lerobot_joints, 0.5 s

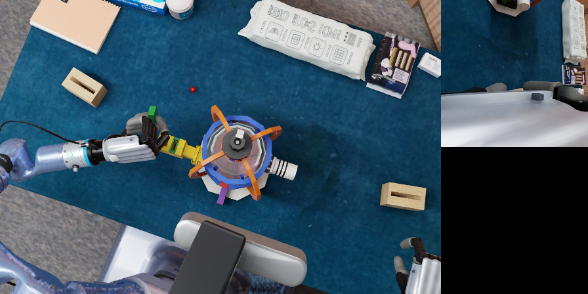R joints 19 -46 -22 -115 -85 105 6, 307 -385 284, 39 52 -76, 88 2 47, 20, tips -23 86 132, -28 124 132, -29 84 76, -47 87 73, -63 88 64. L joints -16 -76 -34 -77 151 73 44, 400 205 258, 83 -10 -55, 4 -97 23, 14, tips 32 89 131, 37 123 129, 36 85 76, 53 87 71, 71 91 66. Camera 214 -22 1363, 16 6 -99, 35 -94 0
{"right_j1.pos": 18.9, "right_j2.pos": -45.7, "right_j3.pos": -22.0, "right_j4.pos": -115.4, "right_j5.pos": -85.0, "right_j6.pos": 105.0, "right_j7.pos": 6.4, "right_grip.pos": 21, "right_thumb_x.pos": -22.8, "right_thumb_y.pos": 85.5, "right_thumb_z.pos": 131.7, "right_index_x.pos": -27.8, "right_index_y.pos": 124.3, "right_index_z.pos": 131.5, "right_middle_x.pos": -29.4, "right_middle_y.pos": 83.5, "right_middle_z.pos": 76.4, "right_ring_x.pos": -47.2, "right_ring_y.pos": 86.7, "right_ring_z.pos": 73.0, "right_little_x.pos": -63.5, "right_little_y.pos": 88.2, "right_little_z.pos": 64.2, "left_j1.pos": -15.8, "left_j2.pos": -75.9, "left_j3.pos": -33.7, "left_j4.pos": -76.6, "left_j5.pos": 150.8, "left_j6.pos": 73.4, "left_j7.pos": 43.8, "left_grip.pos": 14, "left_thumb_x.pos": 31.7, "left_thumb_y.pos": 89.2, "left_thumb_z.pos": 130.9, "left_index_x.pos": 36.6, "left_index_y.pos": 123.3, "left_index_z.pos": 128.7, "left_middle_x.pos": 35.9, "left_middle_y.pos": 84.7, "left_middle_z.pos": 76.5, "left_ring_x.pos": 53.0, "left_ring_y.pos": 86.8, "left_ring_z.pos": 71.3, "left_little_x.pos": 70.5, "left_little_y.pos": 91.1, "left_little_z.pos": 65.6}

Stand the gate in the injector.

{"right_j1.pos": 18.9, "right_j2.pos": -45.7, "right_j3.pos": -22.0, "right_j4.pos": -115.4, "right_j5.pos": -85.0, "right_j6.pos": 105.0, "right_j7.pos": 6.4, "right_grip.pos": 26, "right_thumb_x.pos": -22.8, "right_thumb_y.pos": 85.9, "right_thumb_z.pos": 131.5, "right_index_x.pos": -27.8, "right_index_y.pos": 123.9, "right_index_z.pos": 131.4, "right_middle_x.pos": -29.4, "right_middle_y.pos": 83.5, "right_middle_z.pos": 76.4, "right_ring_x.pos": -47.2, "right_ring_y.pos": 86.7, "right_ring_z.pos": 73.0, "right_little_x.pos": -63.5, "right_little_y.pos": 88.2, "right_little_z.pos": 64.2, "left_j1.pos": -18.8, "left_j2.pos": -82.7, "left_j3.pos": -31.5, "left_j4.pos": -72.1, "left_j5.pos": 161.9, "left_j6.pos": 77.7, "left_j7.pos": 63.9, "left_grip.pos": 0, "left_thumb_x.pos": 31.8, "left_thumb_y.pos": 89.1, "left_thumb_z.pos": 131.0, "left_index_x.pos": 36.6, "left_index_y.pos": 123.3, "left_index_z.pos": 128.7, "left_middle_x.pos": 35.8, "left_middle_y.pos": 84.7, "left_middle_z.pos": 76.4, "left_ring_x.pos": 52.9, "left_ring_y.pos": 86.8, "left_ring_z.pos": 71.2, "left_little_x.pos": 70.5, "left_little_y.pos": 91.1, "left_little_z.pos": 65.6}
